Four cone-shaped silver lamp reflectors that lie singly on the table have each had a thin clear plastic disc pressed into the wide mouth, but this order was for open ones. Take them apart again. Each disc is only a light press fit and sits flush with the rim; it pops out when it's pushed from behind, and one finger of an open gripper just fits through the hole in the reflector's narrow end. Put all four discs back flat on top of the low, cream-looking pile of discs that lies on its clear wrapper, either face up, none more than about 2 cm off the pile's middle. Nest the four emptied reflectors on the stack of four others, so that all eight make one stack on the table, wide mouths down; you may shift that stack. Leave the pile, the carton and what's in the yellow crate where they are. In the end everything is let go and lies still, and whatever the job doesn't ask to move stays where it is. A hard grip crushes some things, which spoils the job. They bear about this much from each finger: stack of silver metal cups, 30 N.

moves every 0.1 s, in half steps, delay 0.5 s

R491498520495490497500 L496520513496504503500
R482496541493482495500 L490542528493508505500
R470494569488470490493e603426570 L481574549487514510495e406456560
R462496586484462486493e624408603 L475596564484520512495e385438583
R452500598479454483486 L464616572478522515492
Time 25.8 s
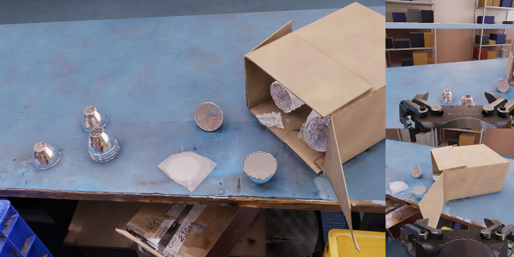C546 R570622319481560577597499525103e552591183 L386625372542526587590497457104e350631222

R450502602479454483486 L463622576478522513494
R445506605481454483486 L461614576480520515493
R440510602481456481488 L460612573480518515495e445442625
R435518592483460480486 L468584559485514510495e464456602
R430522587485462480489 L470564543489508508500
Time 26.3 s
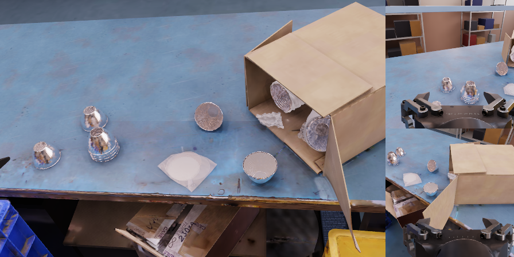C546 R562621334468570564587495549096e570580199 L384641383551538577583500445099e335624235

R423534580485460478486 L485534522495504505500
R413540579484460476491 L491510509
R407548572486462476487
R403552569488462475491
R401556559490464473488
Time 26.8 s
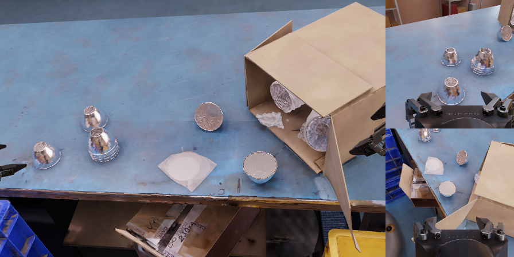C546 R544625361462586533556493583071e587569249 L377667400559555559572499430091e320613263

R399558555490464473492e416462644 Le494488501
R404558548490466475489e404460629 Le492486503
R414552549494470475492
R437538539495478480493
R453530525496484486500
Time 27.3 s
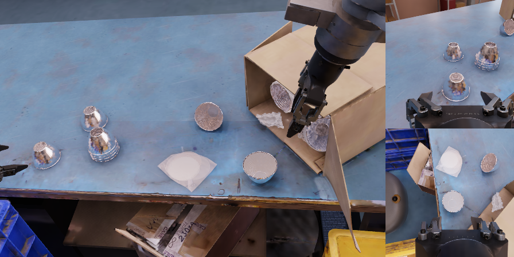C546 R519637379476596511521494598054e577562290 L376669401558556559571499430090e320613267

R484516516499494494500e463480526
R494506503e485480508
R509496507
R503498504
hold
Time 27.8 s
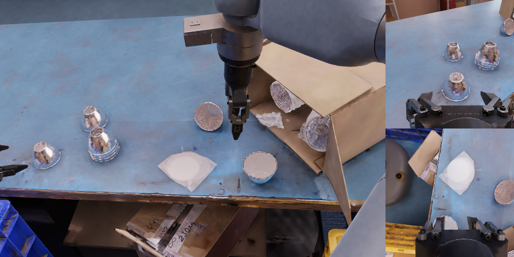C546 R499648388492600501496498600042e558557316 L376669401558556559571499430090e320611267

hold
L514512512
L526524525
L537536531
L538538537
L531530530500498498493
L520520523500498498493
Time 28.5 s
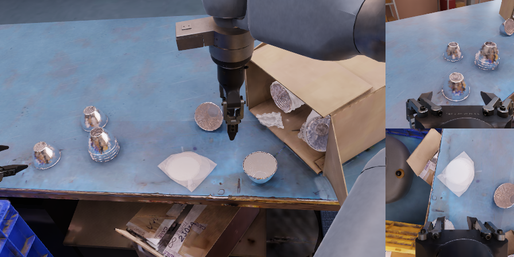C546 R498650389493600501495499600041e554555319 L376669402558556559571499430090e320612268

L508510513500500500486
L503504506500500500486
L500502502500500500486
L500502500500500500486e495492505
L502500500500500500486e494492503
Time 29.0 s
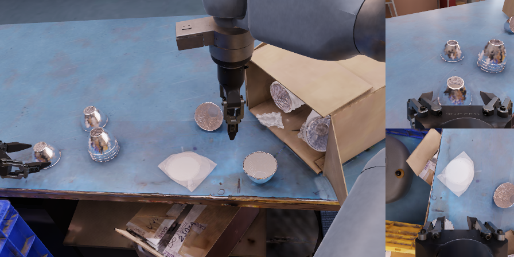C546 R498650389493600501495499600041e554555319 L385677409558556559572499430087e326620275

L500500500500500500486
L502498500500500500486
L500498500500500500486
L500498500500500500493
L500500500500500500493
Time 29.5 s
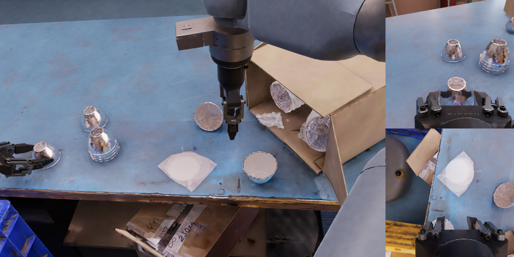C546 R498650389493600501495499600041e554555319 L385678410558556559572499430065e326621276

L500500500500500500493
hold
L502478500
L506456499
L540432494502496502490
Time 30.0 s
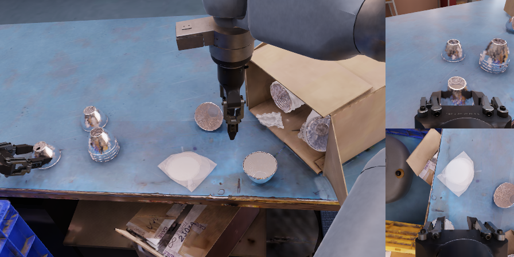C546 R498650389493600501495499600041e554555319 L385678410558556559572499430057e326620276

Re490476501 L571426488500492502490
Re488472502 L610428476502494500490
L618434477502492502490e514518512
L629442471502490500490e497486535
L631444473502490502490
Re488474502 L635466468501492504490
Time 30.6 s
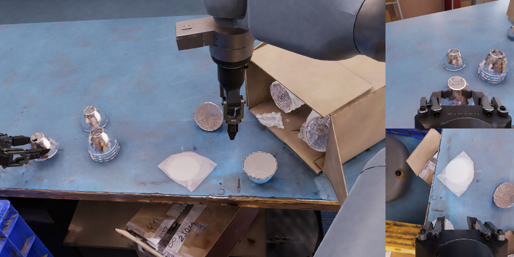C546 R498650389493600501495499600041e554555319 L389669410555557561574499433057e325618276

Re486470502 L639476470503492504490
R485498508 L639500470503490504490
R463504511 L637516470502490502490
R430510520 L631538471500490502490e599568558
R412512531 L624550474500490502490e606566549
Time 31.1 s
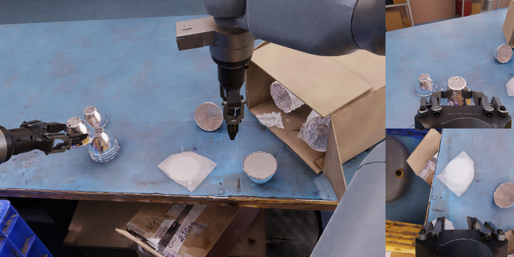C546 R498650389493600501495499600041e552552319 L418655405546558567582500443057e328619284

R402514533e412498545 L614558477498490502490
R406514534e409500542 L604560479498488502490
R447526526 L579546484500490502490e575524527
R476538514 L555540486498494502490e545502532
R497526507 L520516501
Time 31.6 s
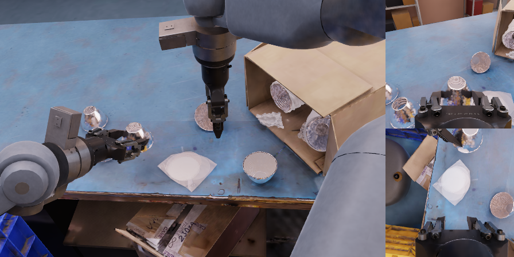C546 R485651393494600501494499600041e543551324 L455660398536557574589504454057e348632302

R498508502 L508506499
R501500504 L498502502
R500500502
hold
hold
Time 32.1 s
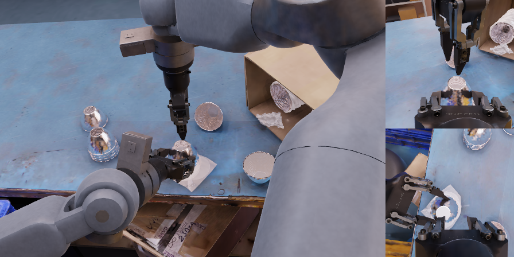C546 R472657398493600500494499600041e531554331 L473670394530558576592505460057e367640309

hold
hold
hold
R500516498
R498532498
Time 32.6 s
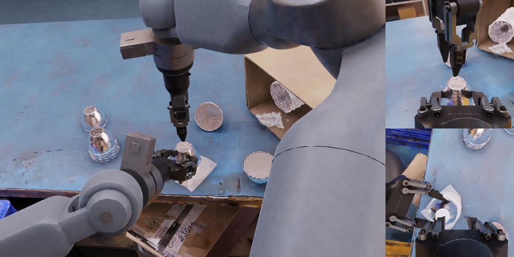C546 R472657398493600501495499600041e530554332 L473670394529558576592505461057e367640309

R497552494
R497558494
R499552496
R498542498
R498532500
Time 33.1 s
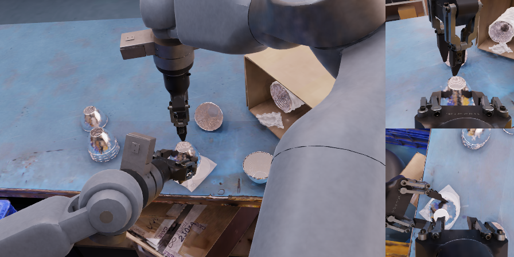C546 R472660398493600501495498600041e529555332 L472670394529558576592505461057e367640309

R500528500
R502516500
R502508498
hold
hold
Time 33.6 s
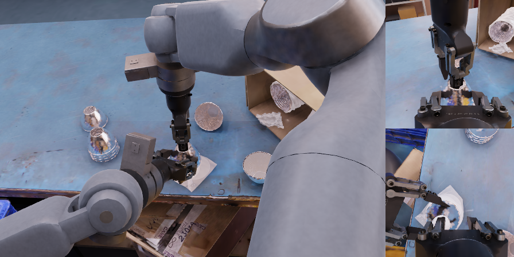C546 R470671398493600501495499600041e528561333 L472670394529558576592505461057e367640309

R502480500
R504456499
R506418501 Le486474528
R508394503 Le483466537
R543414490 L479490509
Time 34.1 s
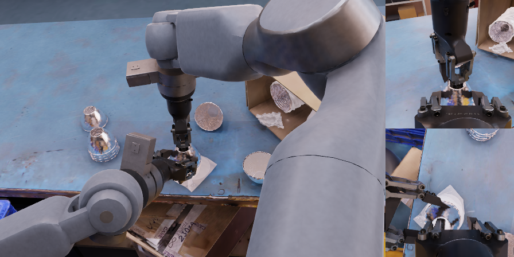C546 R471673398493600501495499600041e528561333 L472670394529558576592505461057e367639310

R581444476 L467486509
R606472462 L436472521499500496490e431446514
R599478461 L421460528e413430515
R578486466e551470458 L403454538502498498490
R557490474e532472469 L406456534499498494490
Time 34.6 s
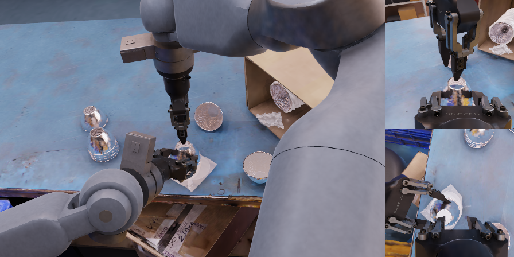C546 R473657398493600501495499600041e531554331 L472669394529558576592506460057e364636313

R528494486 L398462535
R509498495 L398468535501498496490e416422476
L400482535501498494490e423422469
L396490537
L408510534497498496490
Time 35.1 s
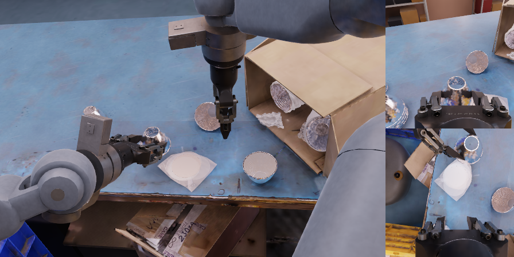C546 R495650390493600501495499600041e547546321 L454662401531558575591503460057e348624312

Re492488501 L418524532
Re490486501 L450546517
L479556505
L495552497
L494538501
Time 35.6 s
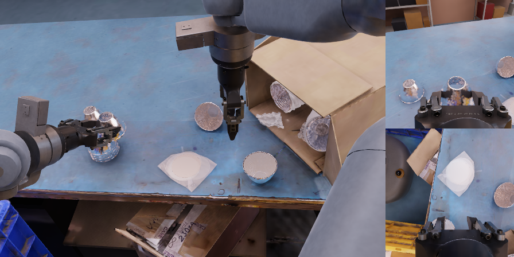C546 R498650389493600501495499600041e549544319 L427657410534556575591500459057e330609303

L492518503
L494508501
L494502503
L494500503
L494500501
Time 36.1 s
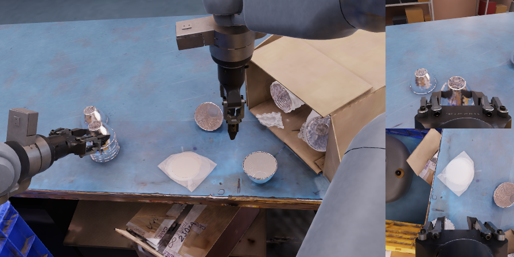C546 R498649389493600501495499600041e548542319 L422667412534556575591500459057e327608300

L494498503
hold
hold
hold
hold
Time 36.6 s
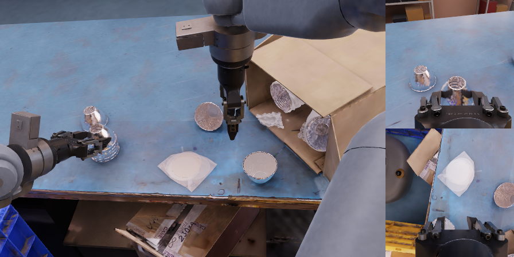C546 R498650389493600501495499600041e548542319 L422669412534557575591499460057e327608300

L498500498500500498525
L498498498500500498525
L491488481500500500523
L489474463500500500509
L473458453500508500508
